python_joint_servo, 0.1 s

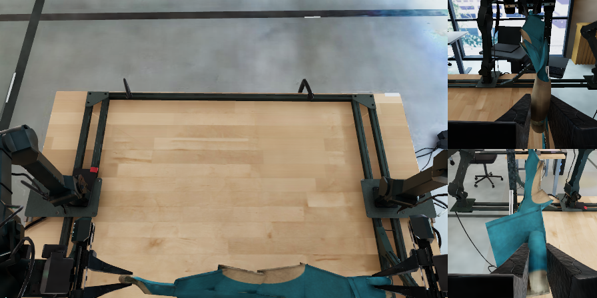R joints 76 97 126 -84 61 52, -268 -223 449, -3 91 -40, 100 3 -2, 12. L joints -66 84 96 -43 -67 -28, -264 194 428, 1 -98 -20, -100 0 -3, 12. Camera -314 42 1051, 42 -2 -91, 0 -100 2
right.servo_j([1.328, 1.686, 2.205, -1.470, 1.072, 0.909])
right.gripper.move(0.012)
left.servo_j([-1.159, 1.472, 1.683, -0.757, -1.172, -0.491])
left.gripper.move(0.012)

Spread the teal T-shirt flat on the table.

right.servo_j([1.329, 1.688, 2.209, -1.475, 1.072, 0.909])
right.gripper.move(0.000)
left.servo_j([-1.159, 1.466, 1.688, -0.761, -1.172, -0.498])
left.gripper.move(0.000)
